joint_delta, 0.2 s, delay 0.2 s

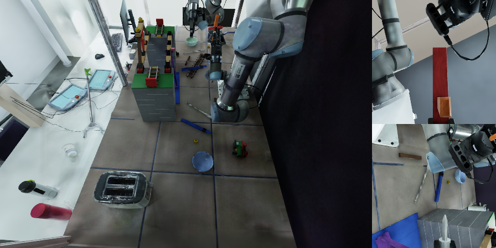R joints 51 -71 117 -34 138 -73, 392 -131 404, 3 81 -59, 12 58 81, 14. L joints -12 -129 -92 -226 -89 195, 222 -7 507, 2 -75 66, 90 30 31, 20. Camera 384 1118 1019, 2 -57 -82, -100 -5 1

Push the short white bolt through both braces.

R444619497642502412486 L500500500500500500480
